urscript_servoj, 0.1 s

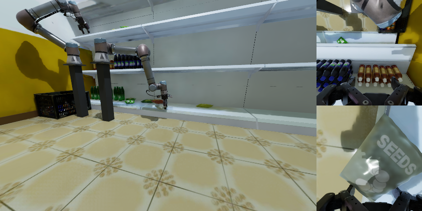R joints 15 6 68 -171 -91 7, 296 -817 -958, 2 -13 -99, 99 15 0, 87. L joints 50 -146 113 -78 -72 -36, 262 271 -36, 47 1 -88, 0 100 1, 87. Camera -991 -1208 -608, 91 35 -23, 36 -93 0
servoj([0.2588, 0.1049, 1.1917, -2.9917, -1.5808, 0.1181]) # right
rq_move(3) # right
servoj([0.8728, -2.5476, 1.9752, -1.3640, -1.2596, -0.6275]) # left
rq_move(0) # left

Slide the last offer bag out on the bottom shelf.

servoj([0.2613, 0.0952, 1.2141, -3.0041, -1.5854, 0.1551]) # right
rq_move(1) # right
